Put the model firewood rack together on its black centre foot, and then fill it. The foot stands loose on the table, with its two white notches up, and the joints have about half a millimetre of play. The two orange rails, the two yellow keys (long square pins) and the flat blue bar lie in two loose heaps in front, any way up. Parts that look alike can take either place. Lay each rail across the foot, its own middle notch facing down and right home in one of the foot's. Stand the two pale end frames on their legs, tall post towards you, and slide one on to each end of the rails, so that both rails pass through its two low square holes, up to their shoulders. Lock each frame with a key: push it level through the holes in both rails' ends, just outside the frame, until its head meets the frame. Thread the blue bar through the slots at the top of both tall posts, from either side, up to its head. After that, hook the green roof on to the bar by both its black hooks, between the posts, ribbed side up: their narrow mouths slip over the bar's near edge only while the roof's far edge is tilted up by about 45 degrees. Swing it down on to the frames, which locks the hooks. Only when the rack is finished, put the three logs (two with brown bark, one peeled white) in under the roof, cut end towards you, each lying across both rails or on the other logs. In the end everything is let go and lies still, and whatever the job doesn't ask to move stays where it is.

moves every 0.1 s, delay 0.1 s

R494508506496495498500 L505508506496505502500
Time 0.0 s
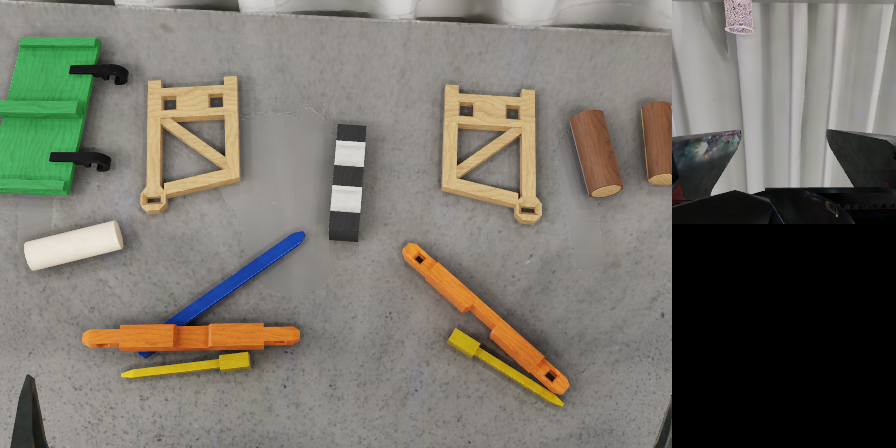C569 R567634274507511599400499507084 L441641278507506600400504507085

R488517513492490496500 L509517513493510504500
R483521518490485495500 L514521518491515507500
R481520520491483495500 L517520520492517508500
R479518520492482495500 L517518520493518508500
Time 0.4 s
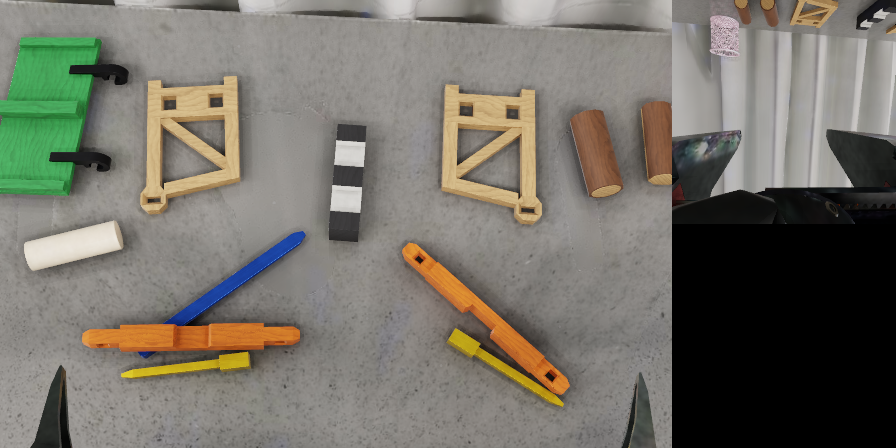C569 R563643279495525597400503494084 L444650282519520596402501519085

R479516521492482494500 L516515521494518508500
R480518521492482494500 L516516522493518508500
R480520521491482494500 L516519522492517508500
R480522520491482494500 L516521521492517508500
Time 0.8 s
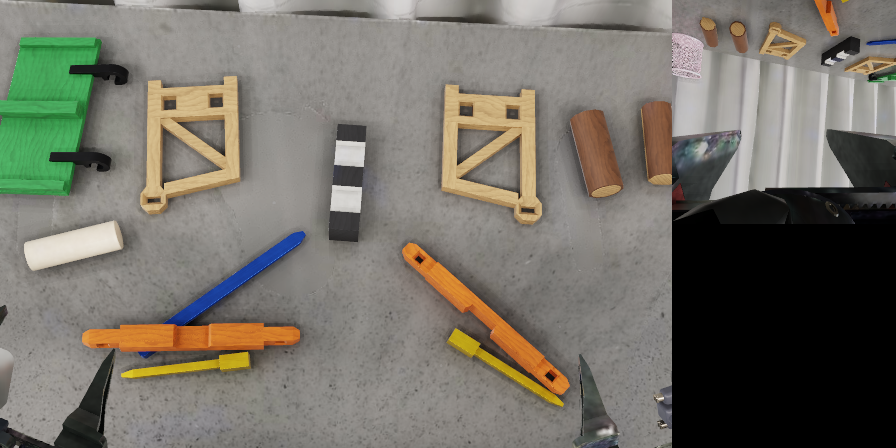C569 R556652287477541588404507472084 L450660289536536586408497540085

R480523520490482494500 L516523520491518508500
R479525519489481494500 L517524519490519508500
R479526518488482494500 L517527517489518508500
R487518509492488497500 L511518509493512505500
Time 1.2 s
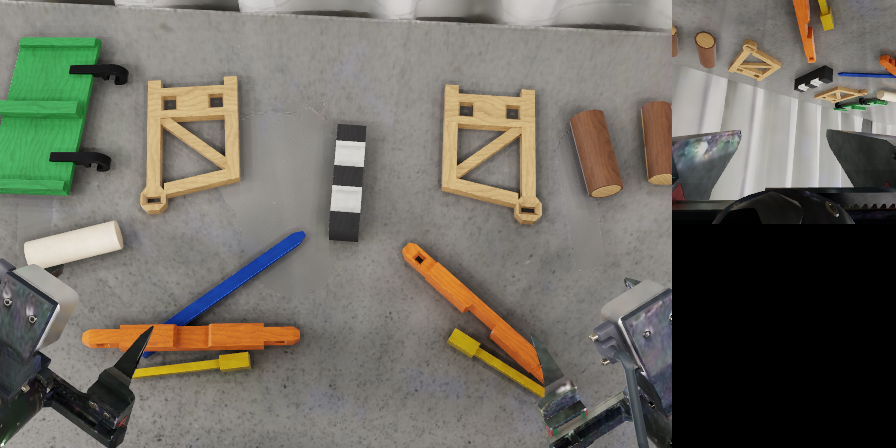C569 R548661296462555575414509450084 L455669297549551571419495559085

R489516507492489497500 L509516507494511504500
R488517508492489497500 L510516510493511504500
R487519509492489497500 L511518510492511504500
R491513503494493499500 L508512504495508502500
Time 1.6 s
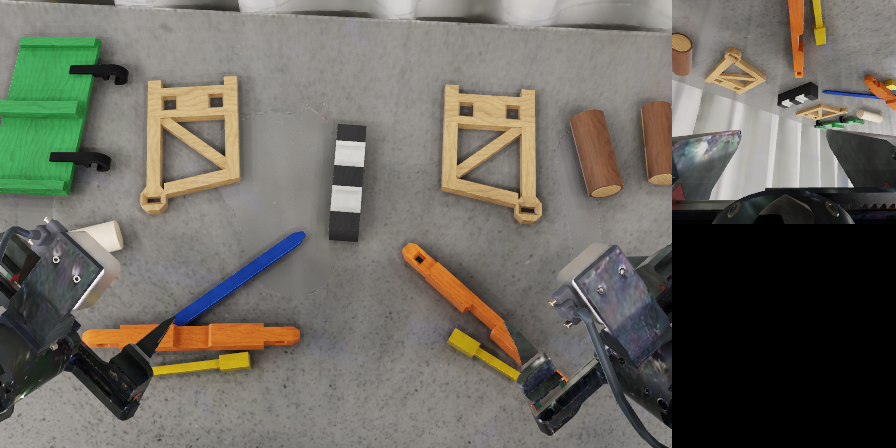C569 R544667301456564563422508438084 L458675301553560560428496569085

R493510502495494499500 L506510502495507501500
R493510503495494500500 L507510503496507501500
R493511503494494500500 L507510504496507501500
R493510501495494500500 L506509502496506501500
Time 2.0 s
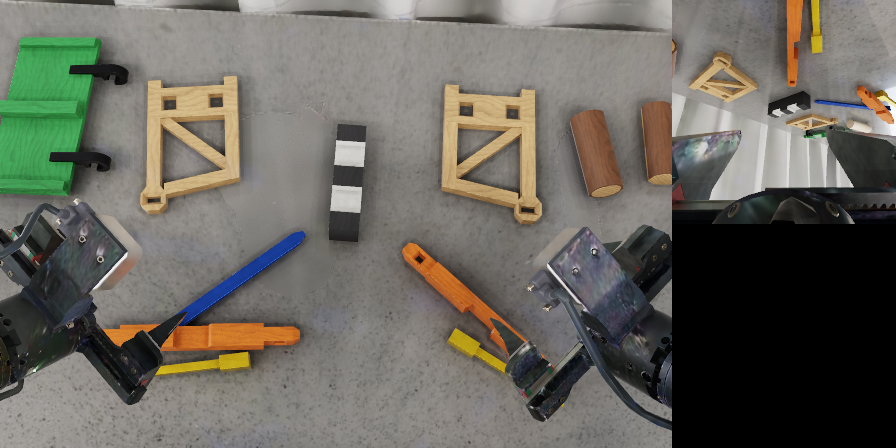C569 R541670304453568557426506432084 L460678303556565552433497575085

R493508501496495500500 L505507502496505501500
R494508501496495500500 L505507501496505501500
R494508501496495500500 L505508501496505501500
R495508501496496500500 L505508501497505501500
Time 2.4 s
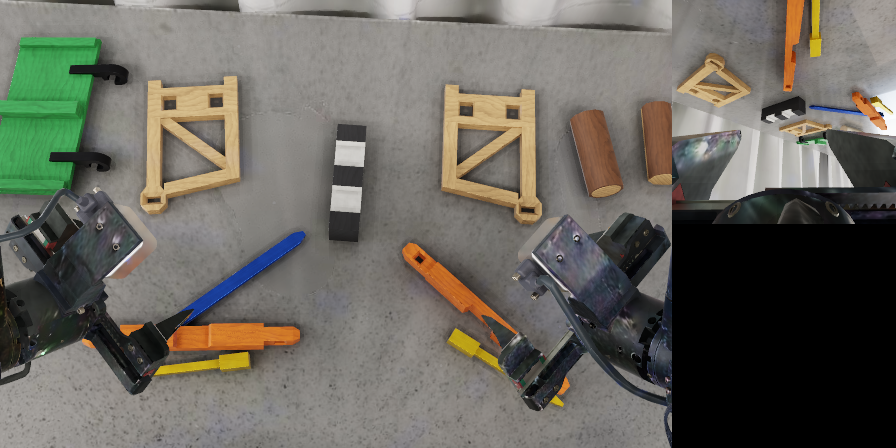C569 R540673306452571551430504428084 L461681305557568547437499578085

R496506499497497500500 L504506500498503500500
R497504498498498501500 L502503499
R498503498 L502502499
R498503498 L502502499
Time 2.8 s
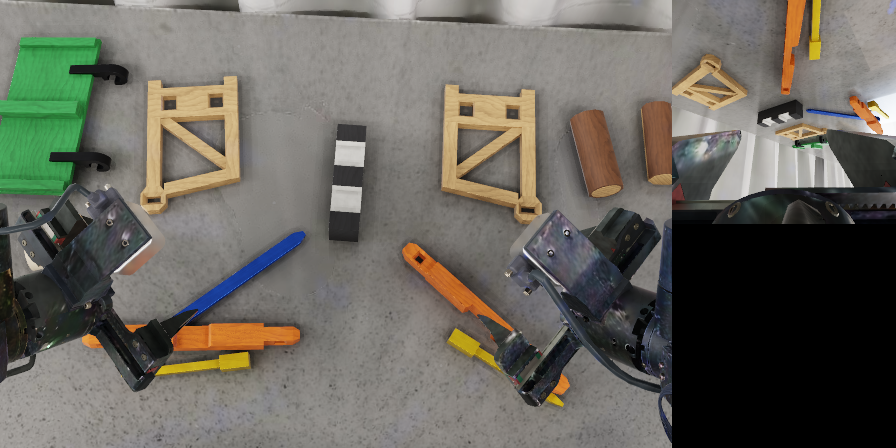C569 R539674306451572549432504427084 L462682305557569544439499579085

R498502498 L502502499
R498502498 L501502499
R499502498 L501501499
hold
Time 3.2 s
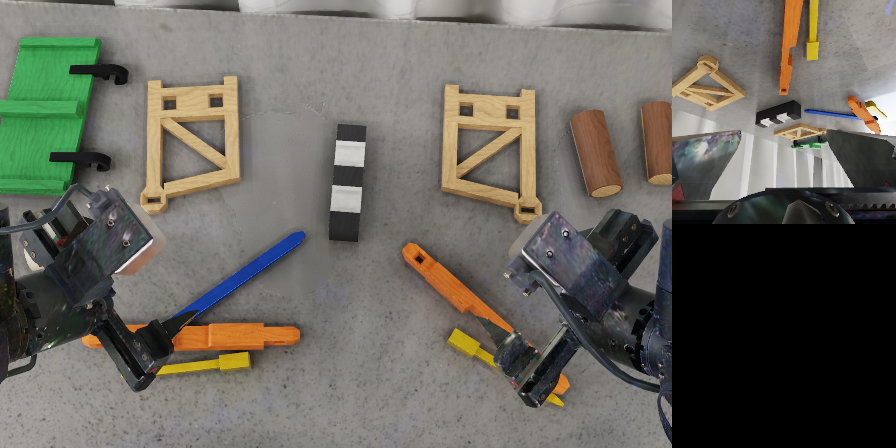C569 R538674306450572548433503426084 L462682305557569544440500580085

hold
hold
hold
R504509496496501496460 L488502497
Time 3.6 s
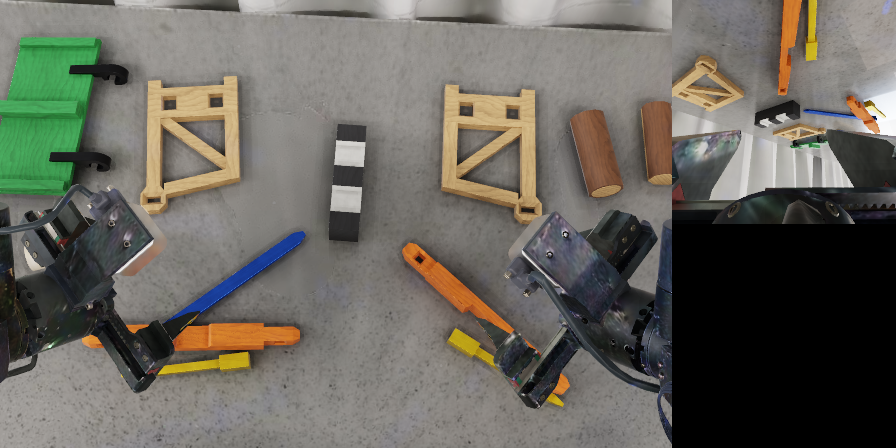C569 R538675306450572548433502426084 L462682305558569543440500580085

R507518493492502492460 L477504494500499500500
R511526490489502488460 L468506491500498500500
R512527489489502487479 L469507489
R509519492493502491491 L480505492501500500500
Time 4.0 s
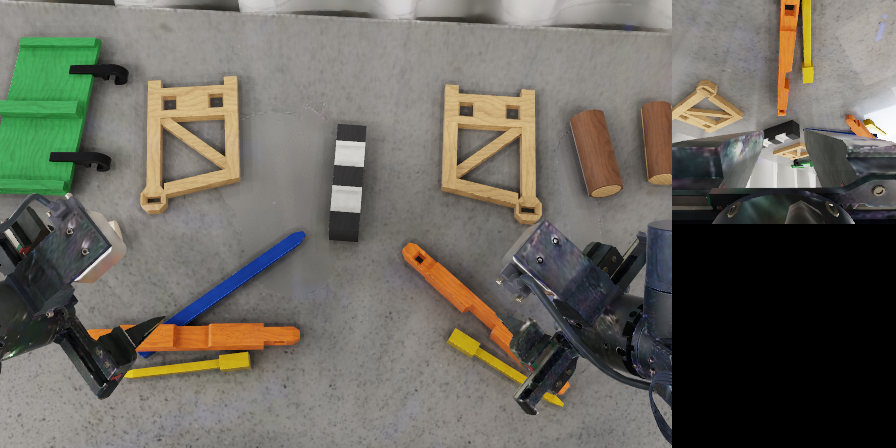C569 R541681303457581541432501427036 L453683304557569545438500579085

R508517493493502491500 L494503495
R508518494493501491500 L501501497
R509519493492501491500 L501500498
R506512495495501494500 L501501498
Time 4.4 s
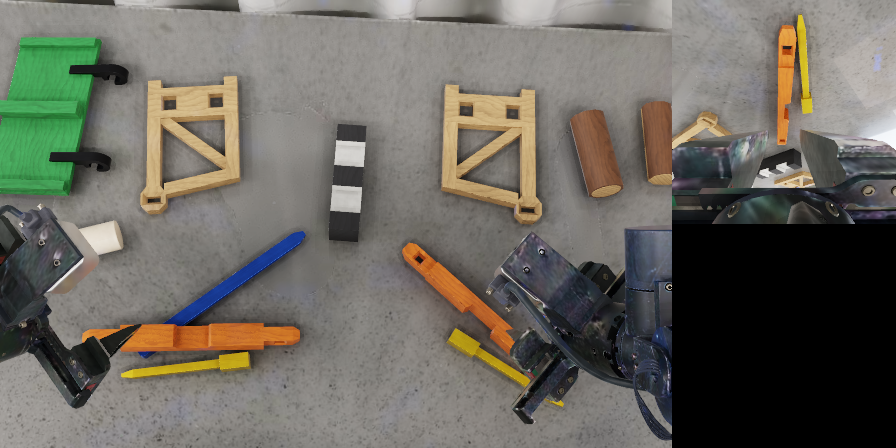C569 R543688301467588533431501428031 L450684302557568545438499579085

R505509496497501494500
R505509497497501495500
R505509496496501495500
R505508496496501495500
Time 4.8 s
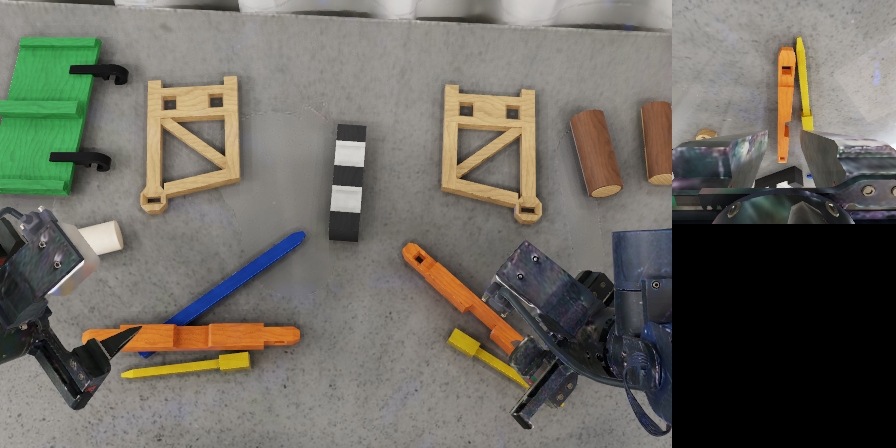C569 R545692300472592529430502428031 L450684302557568545438500579085

R504508496497501495500
R504508497497501495500
R504508497497501496500
R504505498497501497500
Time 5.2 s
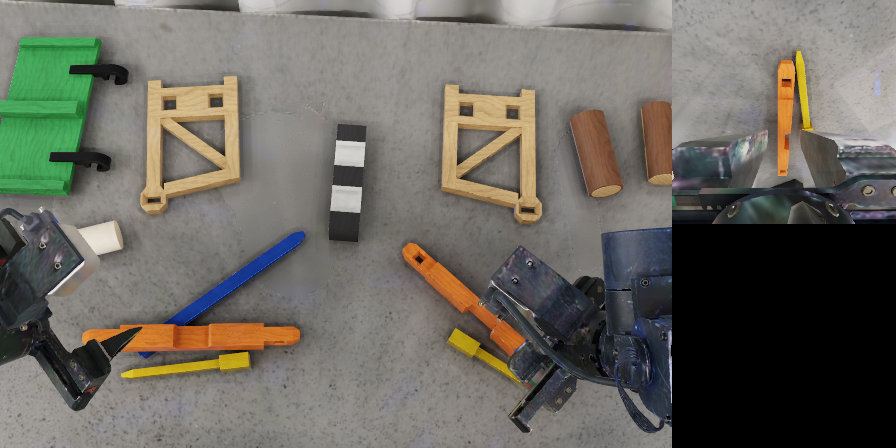C569 R546695299477594526430502428031 L450685302557568545438500579085

R503503498
R502501499
hold
hold
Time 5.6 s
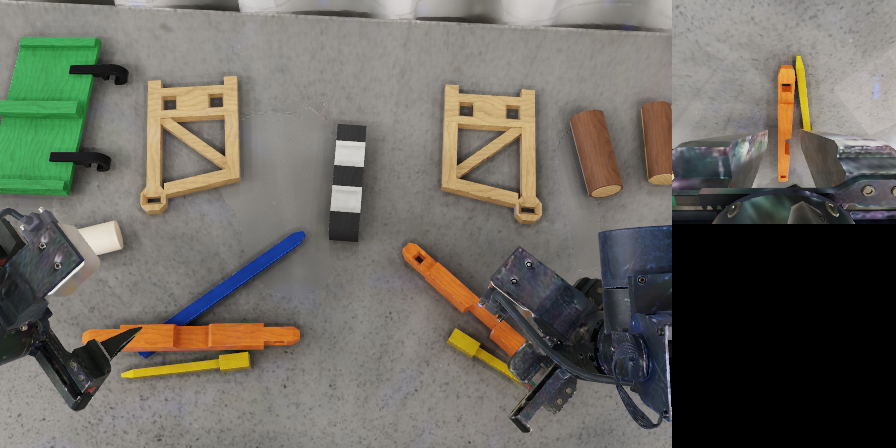C569 R546696298478594524430502428031 L450685302557568545438500579085

hold
hold
hold
hold
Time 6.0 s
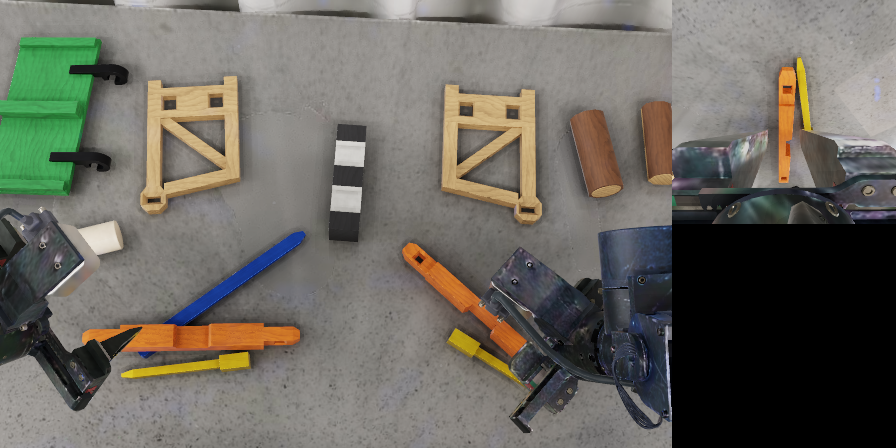C569 R546696298479595524430502429031 L450684302557568545438500579085

hold
R499506501
R498511502
R498508503
R498506504
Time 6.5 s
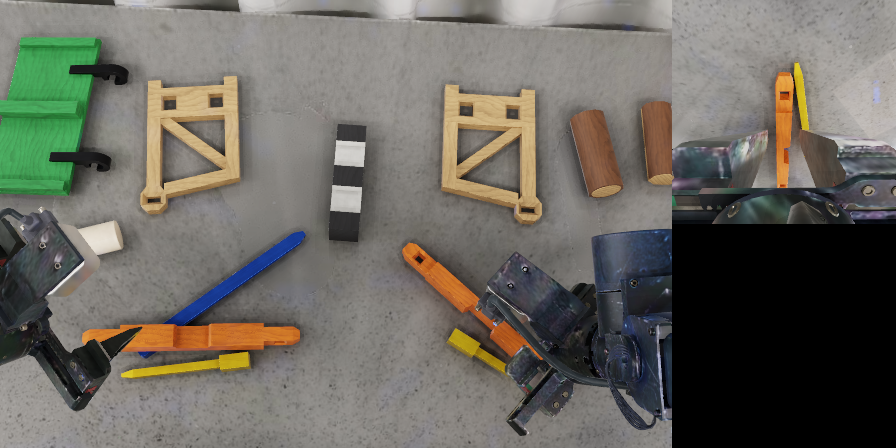C569 R546699298479595522430501429031 L450684302557568545438500579085

R498506504
R499508503
R499505503
R499504504
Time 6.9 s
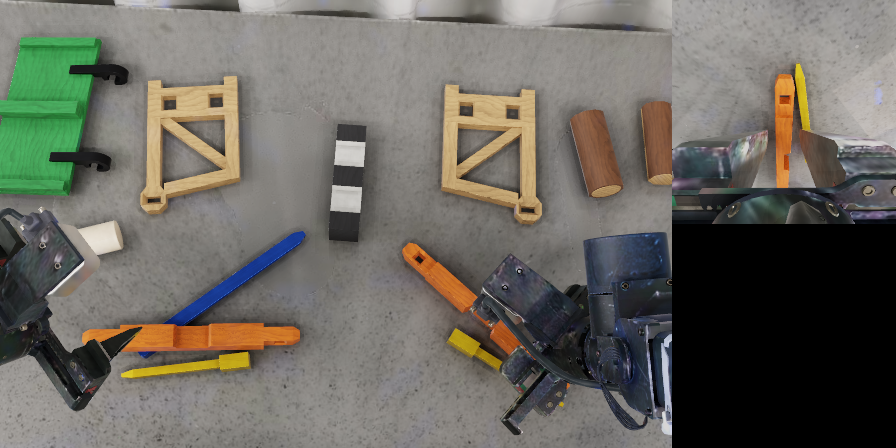C569 R545701298479595523430502429031 L450684302557568545438500579085

R499505504
R499507503
R499505503
R499502503
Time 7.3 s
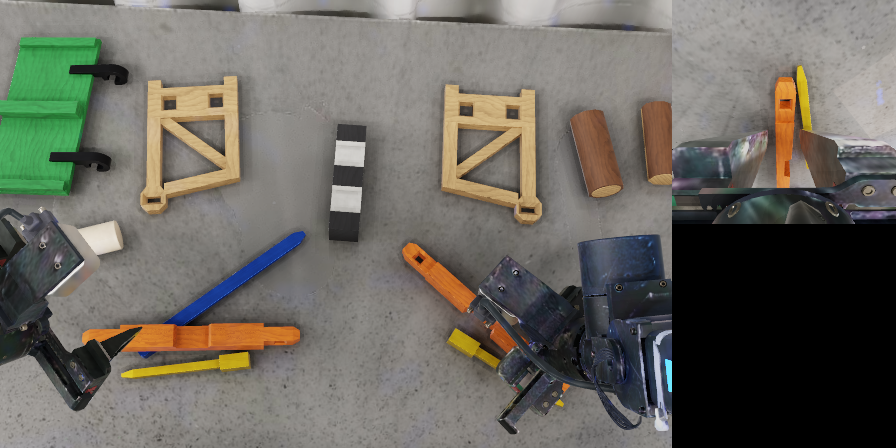C569 R545704299479595523430502429031 L450684302557568545438499579085

R500499503
R500499502
hold
hold
R500499501501501500469 L500500500499500500460
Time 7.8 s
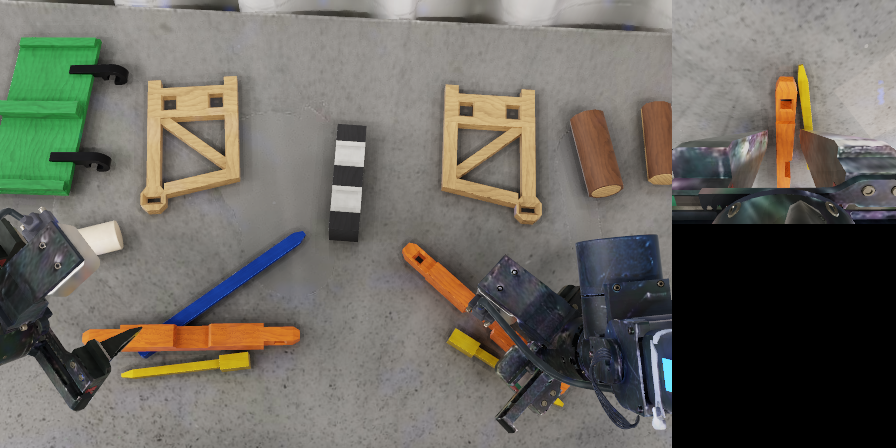C569 R545704299479595523430502429031 L450684302557568545438500579085

R500500501501501500469 L500500500499500500460
R500500500501500500482 L500500500500500500471
R500499500500500500484 L500499501500499500490
R500499500500500500484
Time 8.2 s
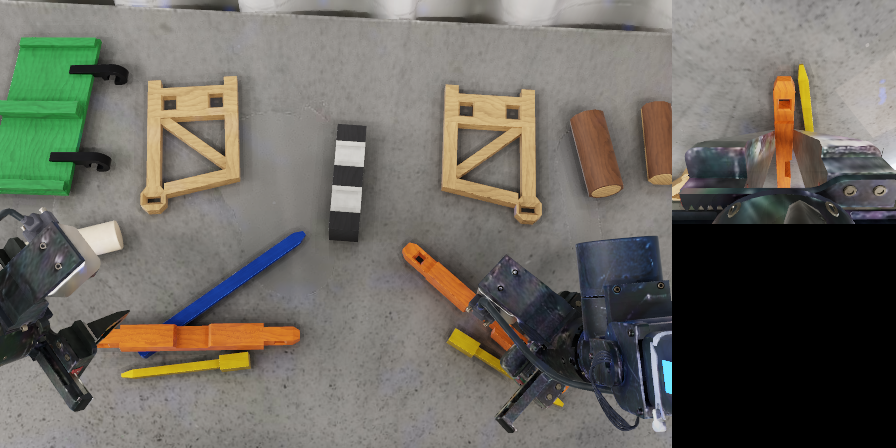C569 R545704299479595524429502429016 L450685302557568545438500579044

R500500500500500500484
hold
hold
R498490501501499500490 L507486500495502500500
R497481501502498500490 L515471500489504499500
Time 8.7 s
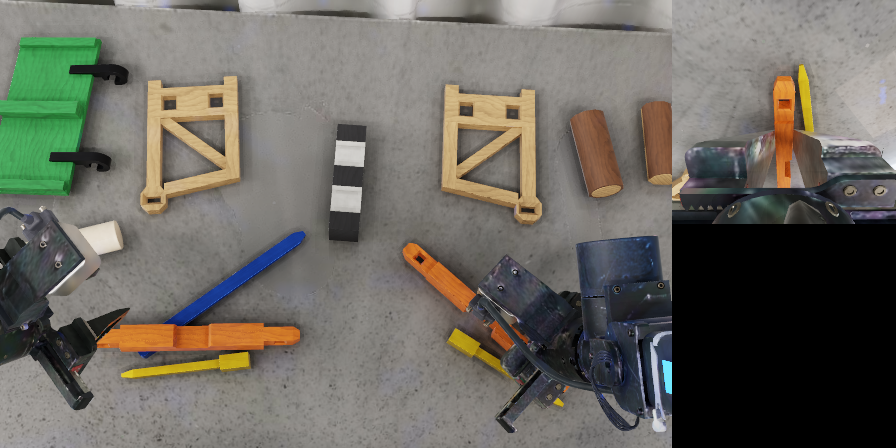C569 R545703299479595524429503429016 L450684302558569544438501579043

R493480501505496500490 L520465498486505498500
R491485500506493500490 L521470493483504498500
R491489500506493500490 L517477491484503499500
R487487504510490501490 L519477492483504499500
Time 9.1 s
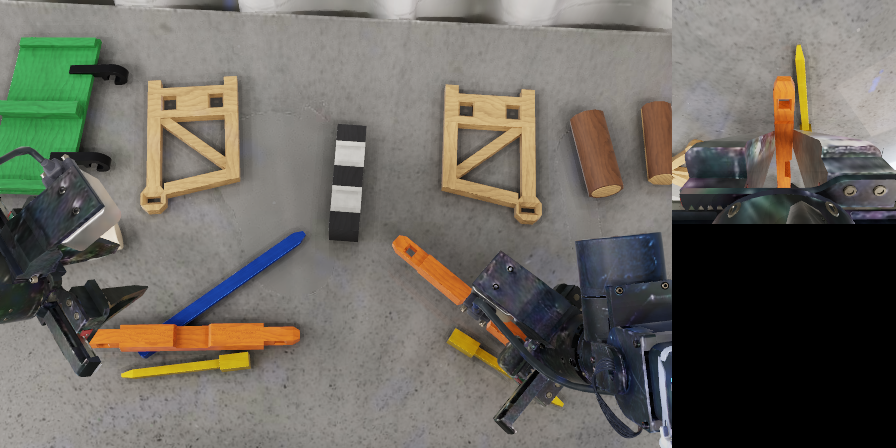C569 R543697299478593529433507426016 L458671302561573531444513582043

R482486505513488501490 L522476493481505499500
R486490505510491502490 L516486493486503499500
R485489506510490502490 L516492492485503499500
R483486505512488501490 L520492494482504498500
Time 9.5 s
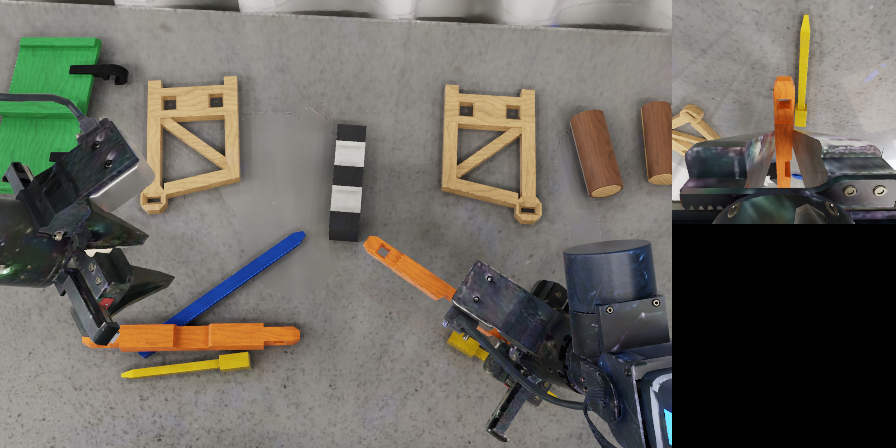C569 R538692300474589537442516420016 L465663300563576514448528581043

R478483506515485502490 L526494495480506498500
R477483506516485502490 L527498493478506497500
R478483507517485502490 L527504492478506497500
R478482507517485502490 L526507492479506497500
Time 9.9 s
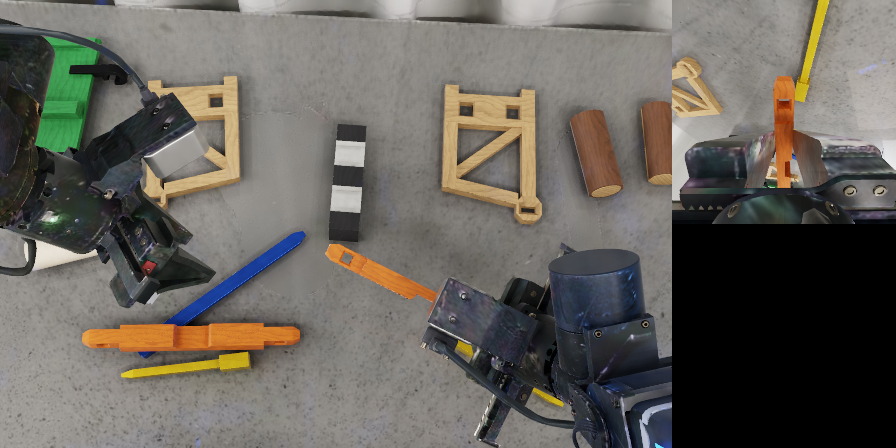C569 R530687301466582547455530416016 L474661300565576492455546576043

R478481507517485502490 L516505493486504498500
R477481506516485502490 L506501494493501499500
R477481506516485502490 L501498497
R477482506516485502490
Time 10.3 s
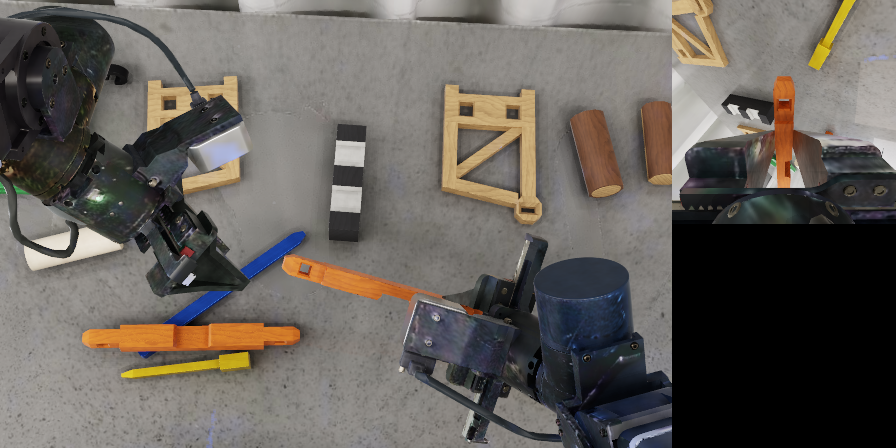C569 R522681302456571555469546416016 L479662298565573479458557570043

R478482505517485502490
R478482505517485501490
R485489503511490501490
R487490503509491501490
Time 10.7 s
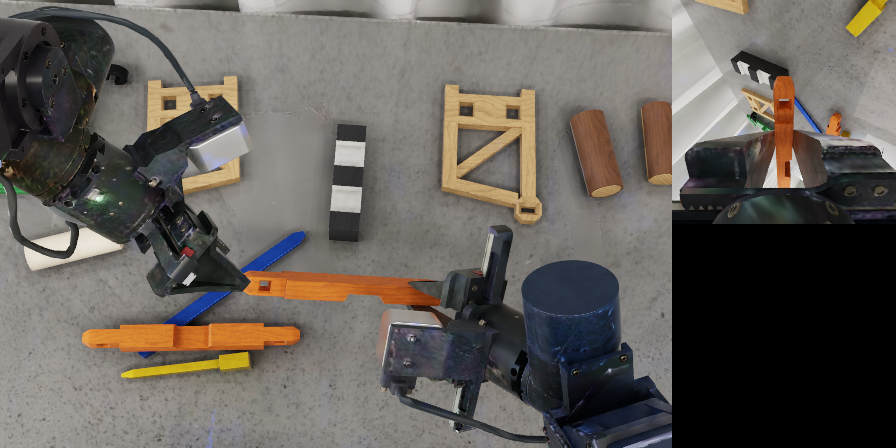C569 R515675303445559559482561423016 L479662297565573479458558570043

R487490502509490501490
R485489502510490501490
R490492501507493501490
R492494501505495501490
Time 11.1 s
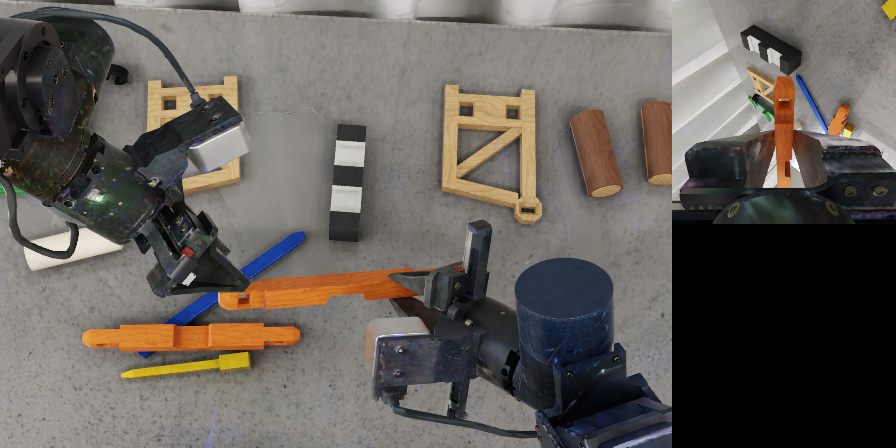C569 R511671304439553559490568428016 L479662297565572478458558570043

R492494502505495501490
R492494502506494501490
R492494501506494501490
R492494501505494501490
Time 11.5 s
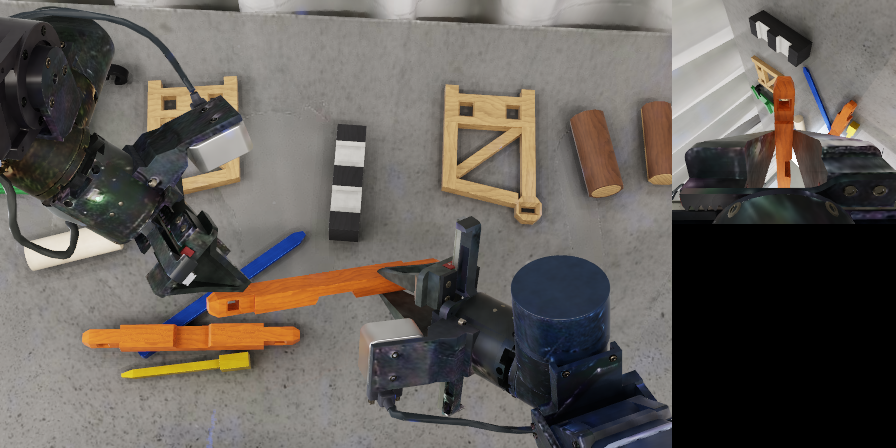C569 R509670304435549559493573432016 L479662297565572478458558570043

R491493501505494501490
R494496501504496501490
R496498500502498501490
hold
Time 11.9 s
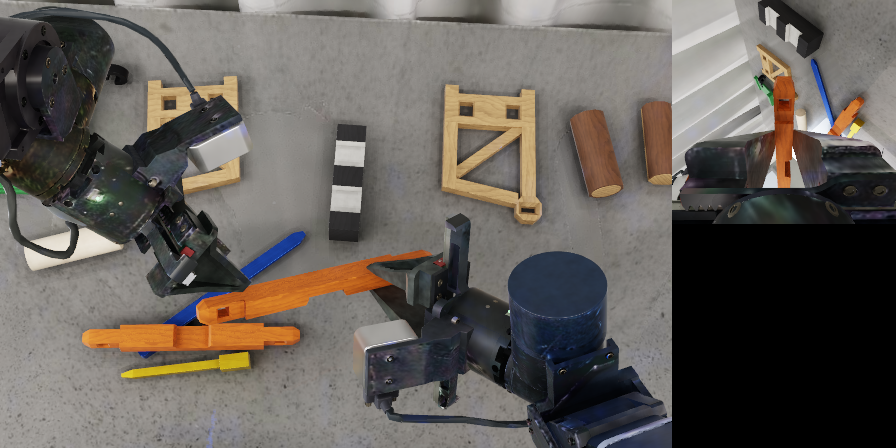C569 R507668304432546558496576435016 L479662297565572478458558570043

hold
hold
hold
hold
hold
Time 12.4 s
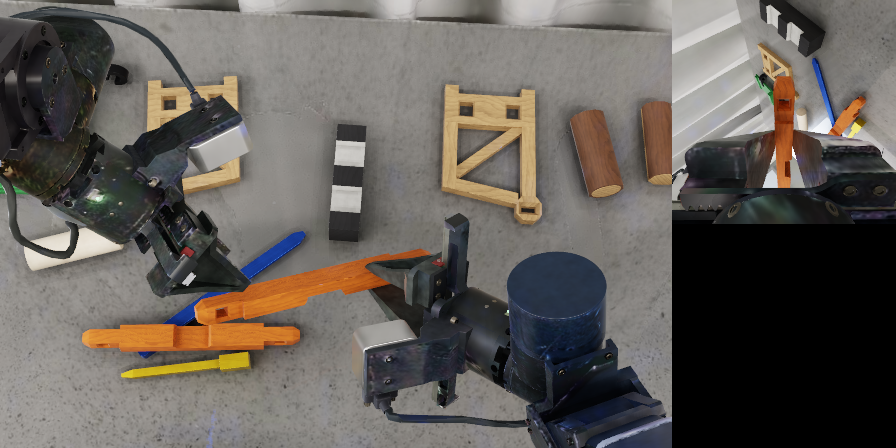C569 R506668304432545558496576436016 L479662297565572478458558570043

L504506498
L508510495499500499500
L508509496
L508507497
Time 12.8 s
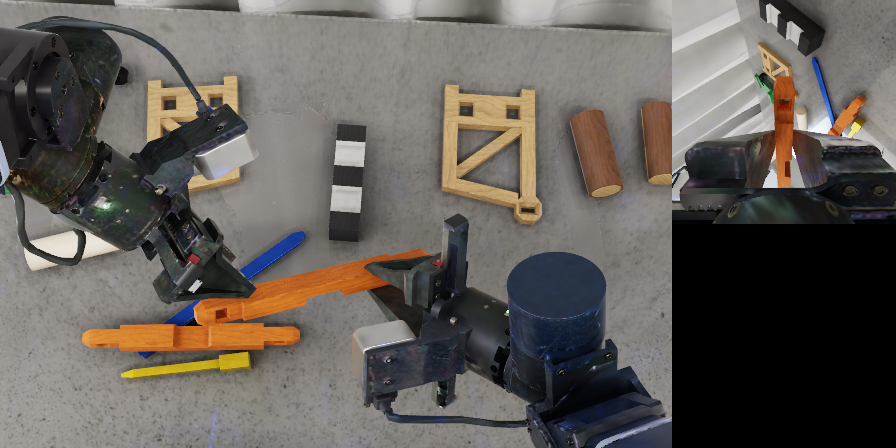C569 R506668304432545557496576436016 L481664296566572478459559570043

L508509497
L508510496
L506506498
L506505498
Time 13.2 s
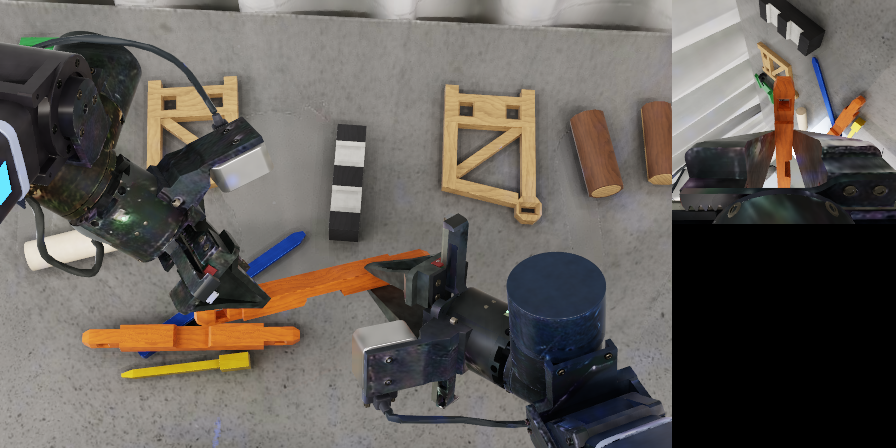C569 R506668304432545557496576436016 L483667295566572478459559570043

L506506498
L507506497
L506506498
L505505498
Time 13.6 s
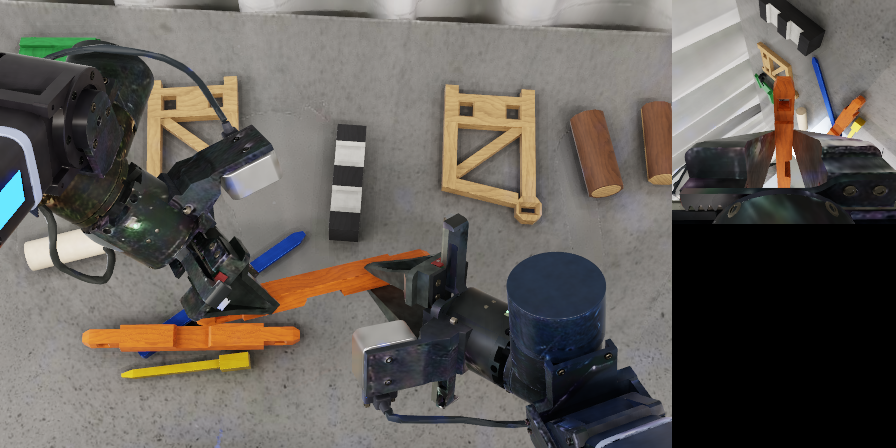C569 R506668304432545557496576435016 L485668294566572477459559569043

L503503499
L502502499
L502501499
L501501498
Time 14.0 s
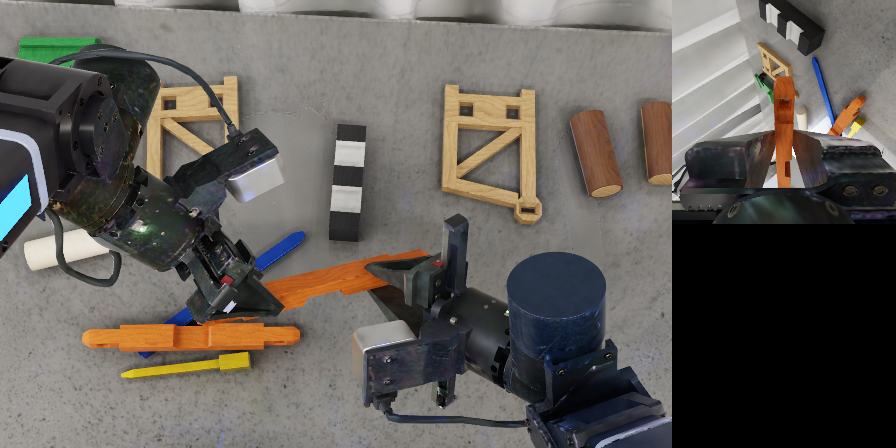C569 R506668304432545557496576435016 L485669294566572478459559569043

hold
hold
hold
hold
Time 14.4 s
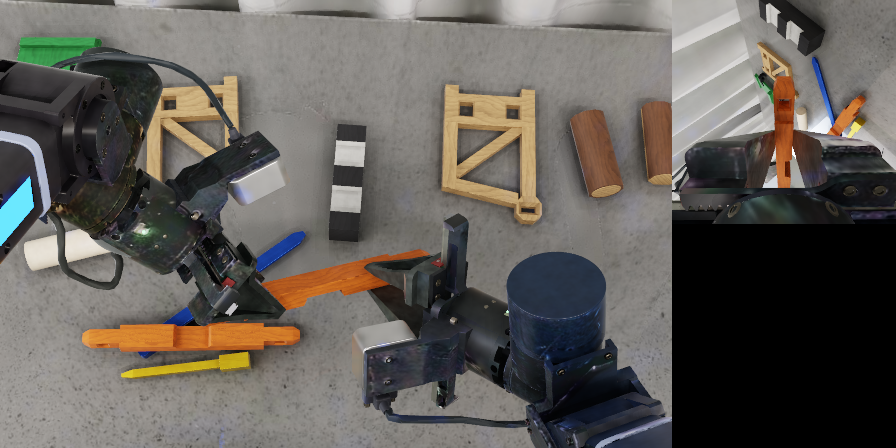C569 R506668304432545557496576435016 L486669294566572477459560569043

L500500500501500500460
L500500500500500500460
L500500500500500500472
L500500501500500500479
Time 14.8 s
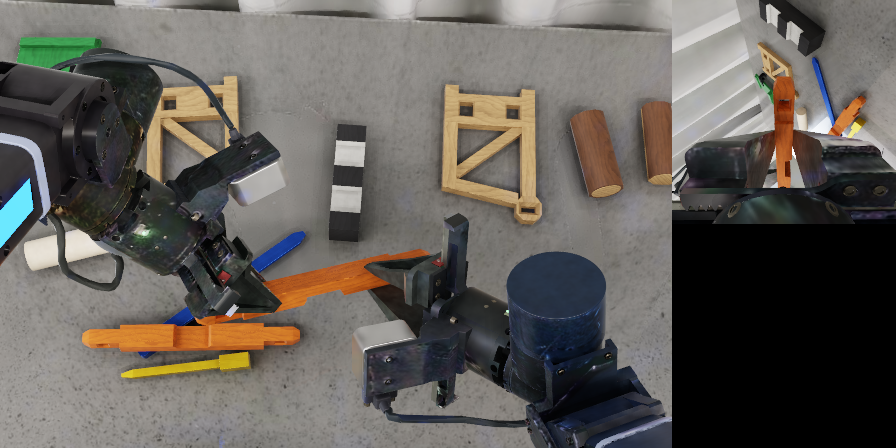C569 R506668304432545558496576435016 L486669294566571478459560569022

L500500501501500500479
L500500501501500500479
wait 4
R500500499500500500518
R500500499500500500518
R500501500500500500515
R501501500
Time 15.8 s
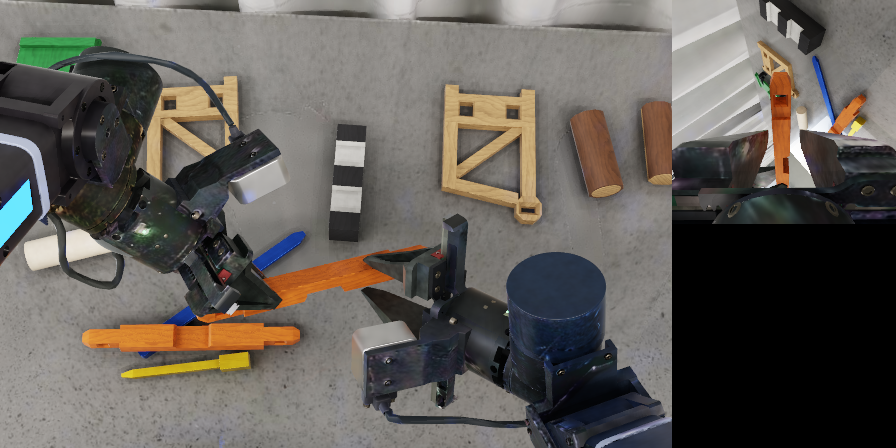C569 R506668304431545557496576436032 L486669295566572479459559570022

hold
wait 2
R507497496
R512494493
R511493493
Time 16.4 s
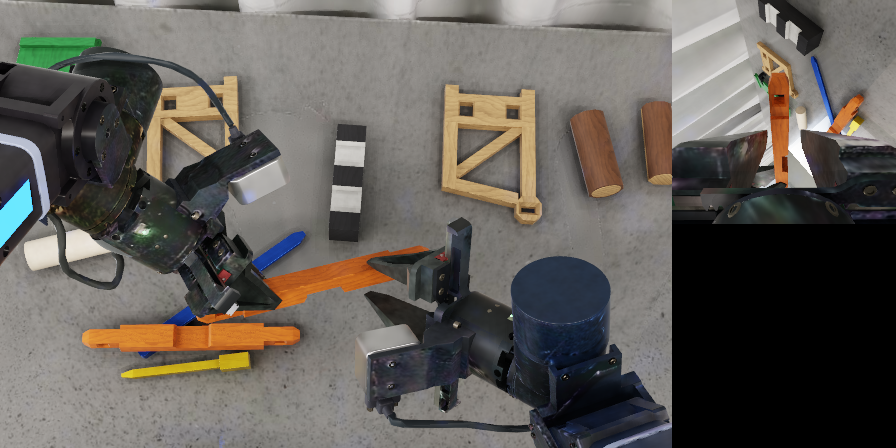C569 R507667303432545558495576435033 L486669294566572479459559570022

R509494492
R508496493
R507496494
R506497494
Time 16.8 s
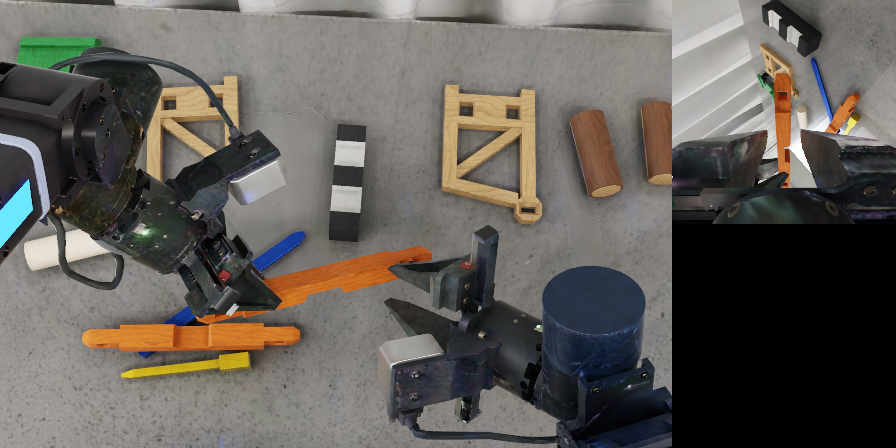C569 R511665301432545558495576436033 L486669294566572478459559570022

R505497494
R505497495
R505497495
R504498497
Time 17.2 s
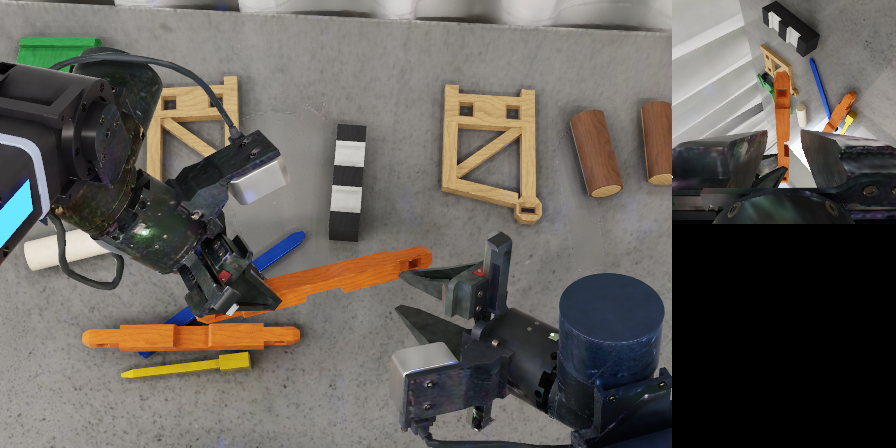C569 R513663299432545558495576436033 L486669294566572478459559570022

R502499498
hold
hold
hold
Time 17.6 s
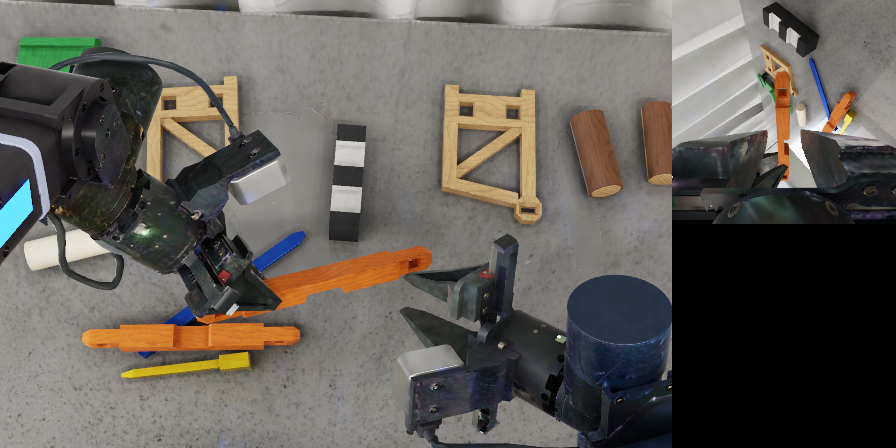C569 R514663299432545558495576436033 L486669294566572478459559570022

R505503500495503501500 L501507512505504499490
R510506500490507503500 L502514523510507498490
R513507501486510505500 L503521531514509497490
R515507502485511506500 L503522535516510497490
R511505502489509504500 L501516527513508498490
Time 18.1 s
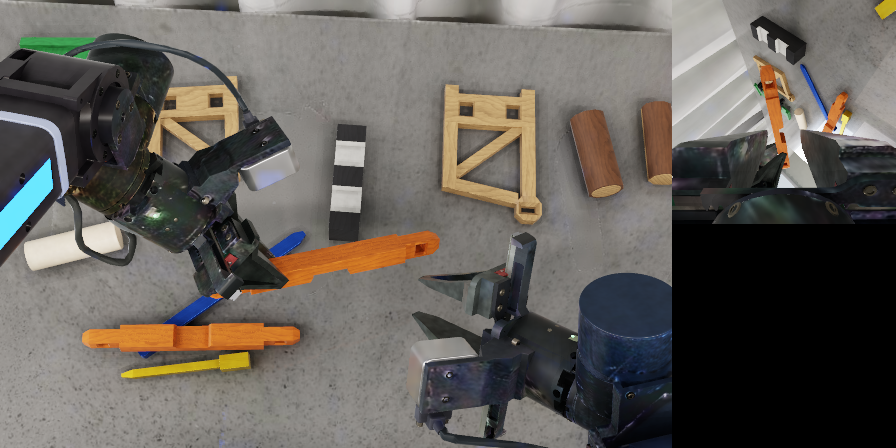C569 R517665299435549558487568428033 L487675302567572481467552579022

R510506502489509504500 L501516527513508498490
R512506502487510505500 L502518531514509497490
R511506502489509504500 L501517526512507498490
R511507501489509504500 L501516525512507497490
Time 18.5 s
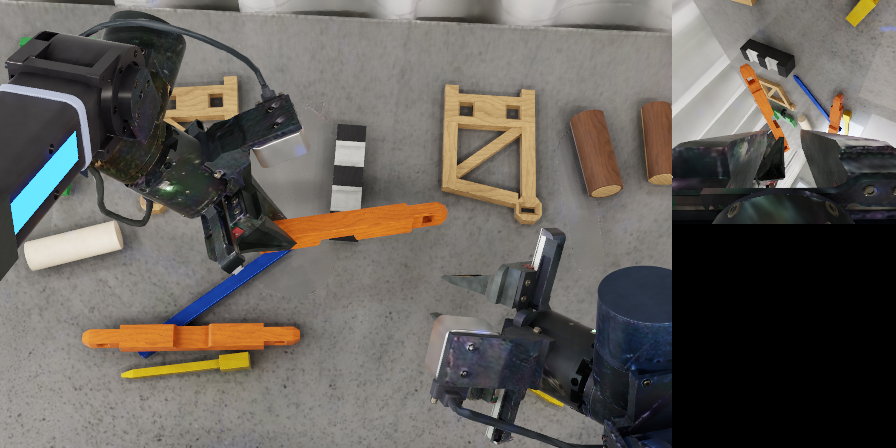C569 R522667300438554557475556421033 L488681313567573485476540589022

R513507502487510505500 L502517531515509497490
R511506503489509504500 L502516526512507497490
R511506501489509504500 L502516525512508497490
R512507501487510505500 L503517531514509496490
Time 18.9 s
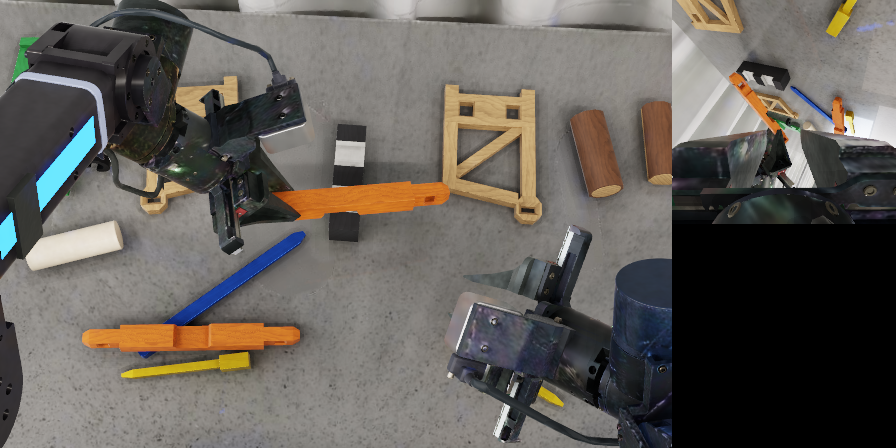C569 R526669301442559556464543417033 L489687323568573490486526595022

R511506502489508504500 L503516525511507496490
R510507501489508504500 L502516524511507496490
R511507500488509505500 L504516528513509496490
R510506500489508505500 L503515523511508496490
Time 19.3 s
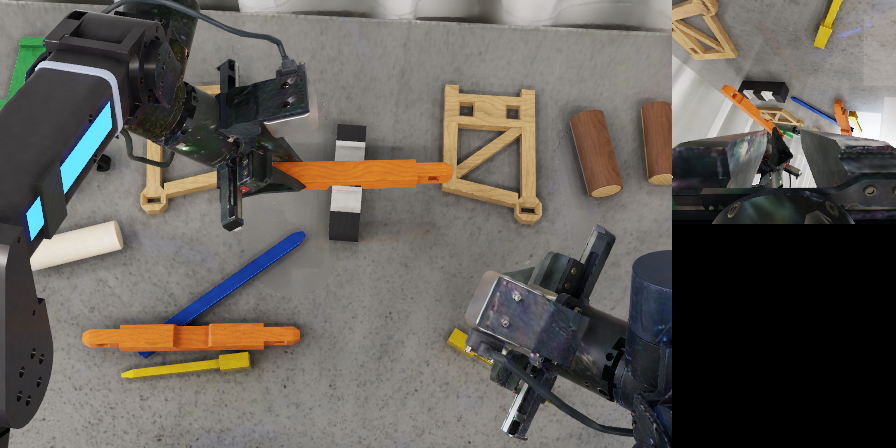C569 R531672302445564554453530417033 L490693335569572495496511599022

R508505500490507504500 L502514517509506497490
R506504501491506504500 L502511517508506497490
R506504501492506503500 L502511517508505497490
R505503500494505503500 L501511511505504497490
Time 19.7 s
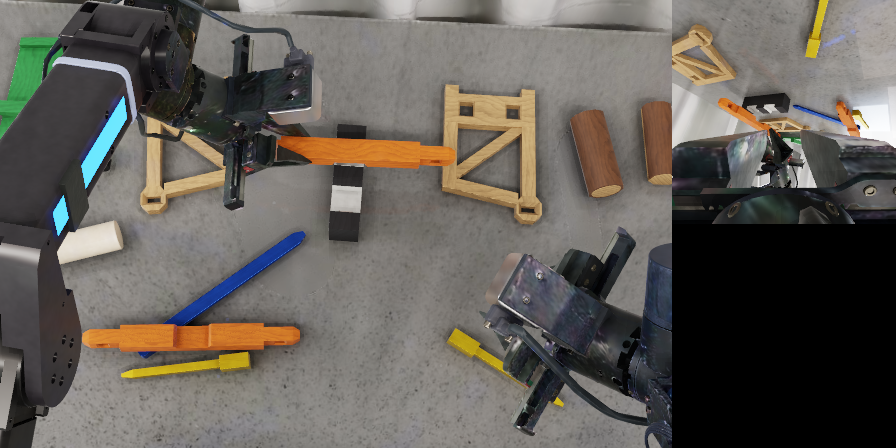C569 R535674303447567551444518419033 L491698343571571498504498600022

R504503500495504502500 L501509509504503497490
R503502501496502502500 L501506506503503498490
R504502501495503502500 L500504503
R506503501494504503500 L500503500
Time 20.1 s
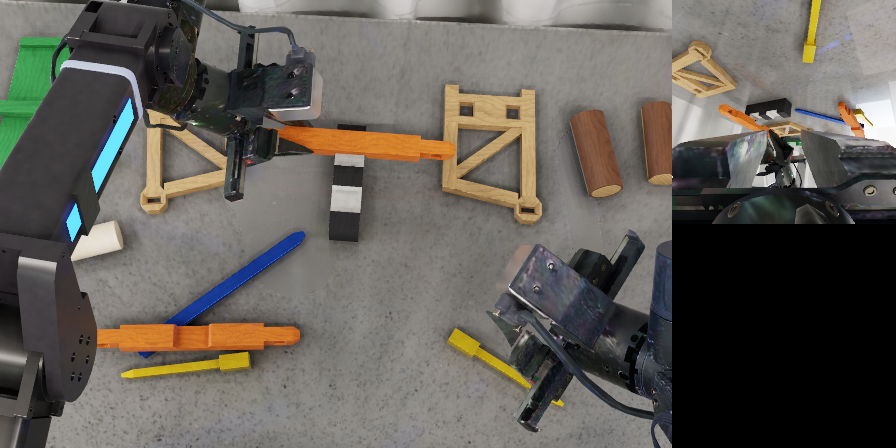C569 R536675303447569549440511420033 L492700347572570499508492599022

R507504500493505503500 L500503499
R507504500492506503500 L500503499
R505503500493505503500 L500503499
R502502500496503502500 L500503500
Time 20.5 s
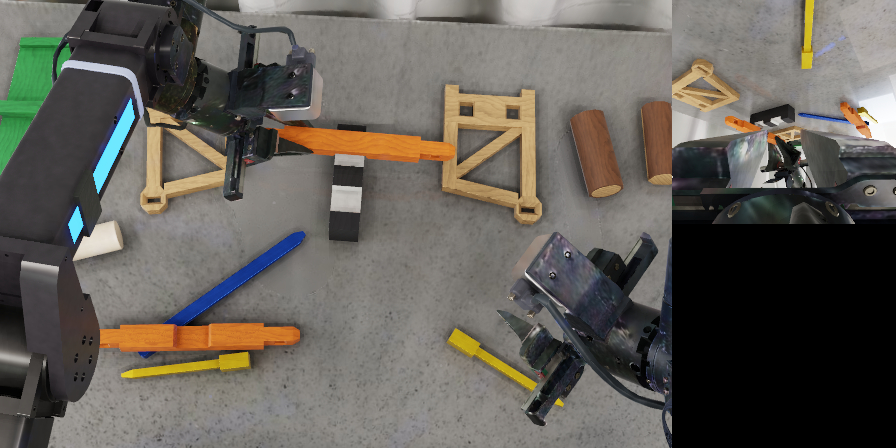C569 R539676303448572547435503424033 L492700347572570499509493599022

L500502500
hold
hold
hold
